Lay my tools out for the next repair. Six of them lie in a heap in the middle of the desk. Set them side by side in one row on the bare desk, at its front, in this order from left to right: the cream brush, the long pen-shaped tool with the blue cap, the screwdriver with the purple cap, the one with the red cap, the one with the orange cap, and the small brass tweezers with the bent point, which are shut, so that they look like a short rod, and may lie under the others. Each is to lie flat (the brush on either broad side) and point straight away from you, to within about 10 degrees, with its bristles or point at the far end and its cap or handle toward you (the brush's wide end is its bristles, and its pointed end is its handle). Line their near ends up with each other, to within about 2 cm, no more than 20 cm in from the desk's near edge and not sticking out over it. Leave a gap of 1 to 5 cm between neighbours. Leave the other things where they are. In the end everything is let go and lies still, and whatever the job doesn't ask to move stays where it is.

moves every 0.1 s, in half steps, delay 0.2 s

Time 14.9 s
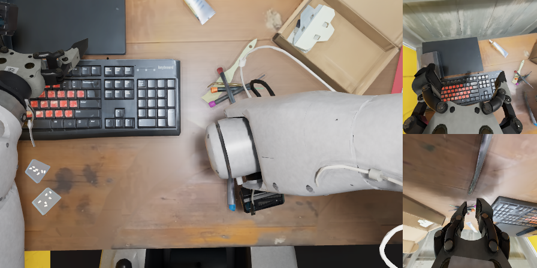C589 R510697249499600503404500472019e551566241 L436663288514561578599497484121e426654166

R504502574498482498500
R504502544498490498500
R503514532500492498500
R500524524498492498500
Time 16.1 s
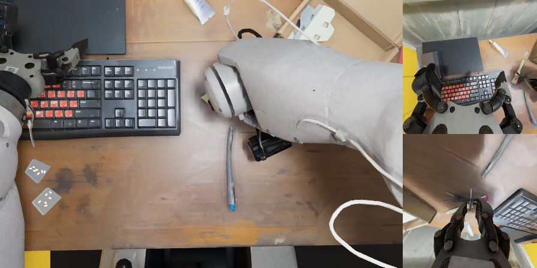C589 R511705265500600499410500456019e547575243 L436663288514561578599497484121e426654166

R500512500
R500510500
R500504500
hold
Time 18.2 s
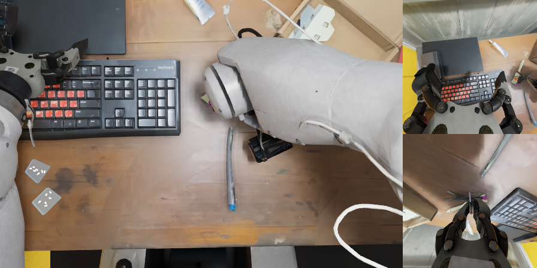C589 R511701265500600499410500456008e548572242 L436663288514561578599497484121e426654166

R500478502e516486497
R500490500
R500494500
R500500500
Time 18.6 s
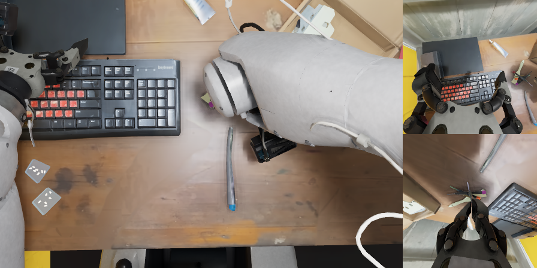C589 R511696265500600499410500456000e550568242 L436663288514561578599497484121e426654166

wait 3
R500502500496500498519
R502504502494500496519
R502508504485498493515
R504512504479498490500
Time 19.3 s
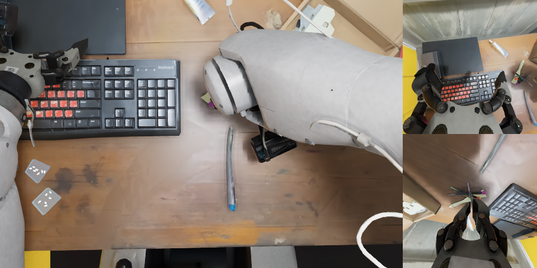C589 R511696265501600498410500456010e549568242 L436663288514561578599497484121e426654166

R501510508485500491500
R500510506485498491500
R502512502479498490500
R502512506485498491500e490542505
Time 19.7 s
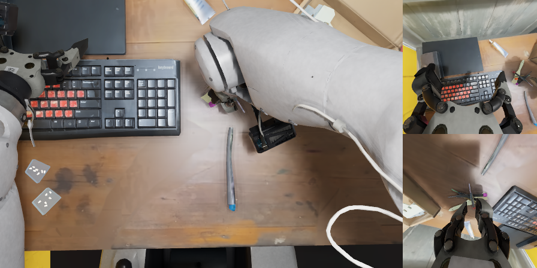C589 R512697266507599486410500455019e546573242 L436663288514561578599497484121e426654166

R500510504492500495500e498534504
R496506498490502497500
R500504500494500498500
hold
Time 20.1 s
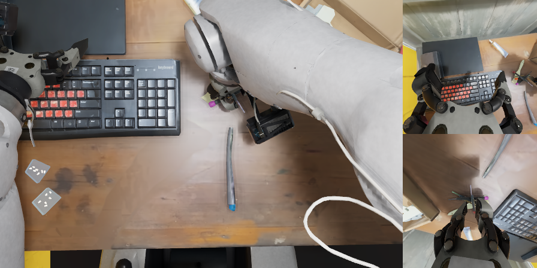C589 R512699266512596476411500455019e543580243 L436663288514561578599497484121e426654166

hold
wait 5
R500500500500496500500
R500500498502490500500
R500508496504484502500
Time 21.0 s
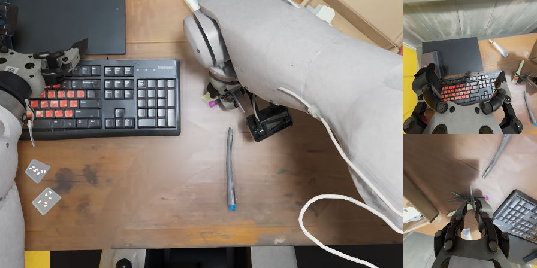C589 R512699266513596475411500454019e543581243 L436663288514561578599497484121e426654166

R500514496504478502500
R500520496502484502500
R498522498500492502500e510522503
R500520498500496500500e514526505
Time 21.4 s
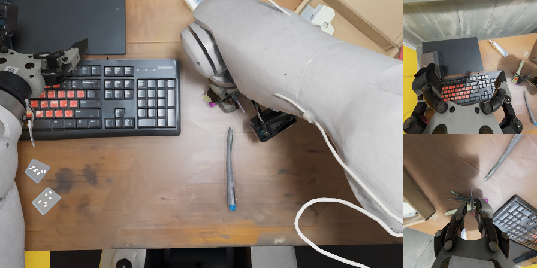C589 R512701266514597479417500445019e542581243 L436663288514561578599497484121e426654166

R498510498
R498508500
R500512502
R500514502
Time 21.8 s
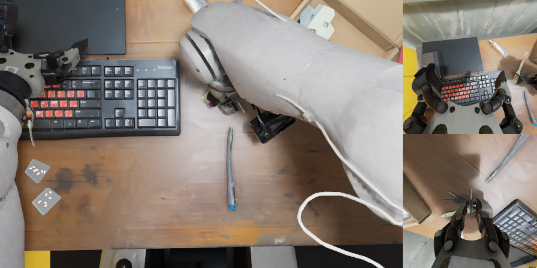C589 R512705265515597479419500442019e543585243 L436663288514561578599497484121e426654166

R500512500
R500510502
R500508502e510514501
R500504502e512512501
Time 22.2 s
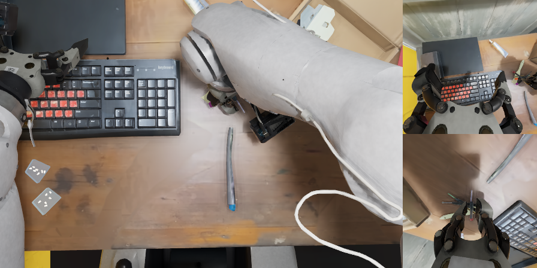C589 R512707265515597479418500442019e543587244 L436663288514561578599497484121e426654166

hold
hold
hold
hold
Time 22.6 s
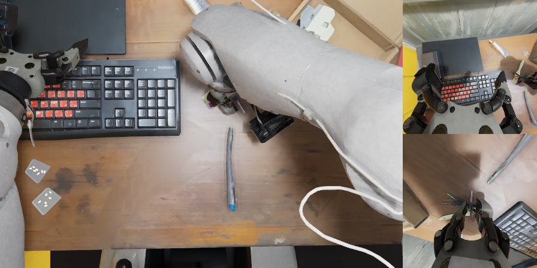C589 R512708265515597479419500442019e544588244 L436663288514561578599497484121e426654166

R500502500
hold
R500502500500500500482
R500500502500500500482
R500500500500500500491
R500500500500498500494
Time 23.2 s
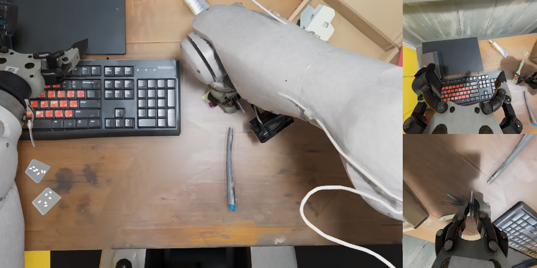C589 R512708265515597479418500442008e544588244 L436663288514561578599497484121e426654166

R500500500500498500494
R498500498500500500494
R498500500
R500498500
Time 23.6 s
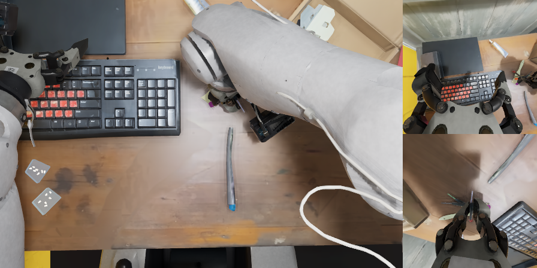C589 R512708266515597479419500442007e544588244 L436663288514561578599497484121e426654166

R500490500
R498484500
R498472500
R500462502e520474502
R502456504e522470502
R500456502
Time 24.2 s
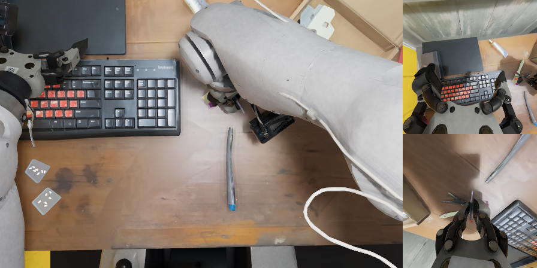C589 R512704265515597479419500441007e545585244 L436663288514561578599497484121e426654166

R500466502
R500476502
R502488502
R502496502
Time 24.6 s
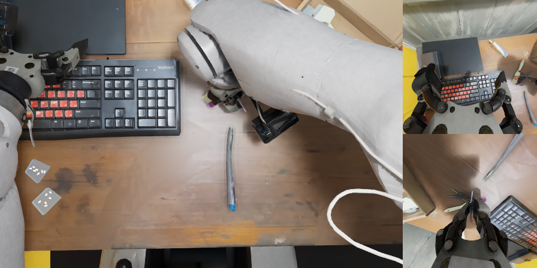C589 R512697265515597479419500442007e547581244 L436663288514561578599497484121e426654166

hold
hold
R502496500500504500494
R502494498500510502494
R502488496502520502494
